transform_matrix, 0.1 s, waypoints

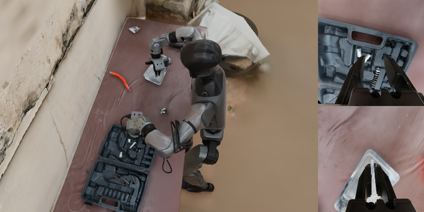R 247 -233 72, -14 30 -95, 92 40 -1, 5. L 268 153 64, 3 -24 -97, -99 -13 0, 36. Camera 73 674 1119, 10 -55 -83, -98 -19 1
right matrix: -0.377 0.916 -0.137 0.247 0.867 0.401 0.296 -0.233 0.326 -0.007 -0.945 0.072; gripper: 0.005
left matrix: 0.124 -0.992 0.027 0.268 -0.962 -0.127 -0.241 0.153 0.242 0.004 -0.970 0.064; gripper: 0.036

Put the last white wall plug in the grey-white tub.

right matrix: -0.246 0.966 -0.083 0.251 0.932 0.259 0.254 -0.291 0.267 -0.015 -0.964 0.072; gripper: 0.000
left matrix: 0.103 -0.995 0.016 0.249 -0.966 -0.104 -0.236 0.116 0.236 0.009 -0.972 0.064; gripper: 0.037
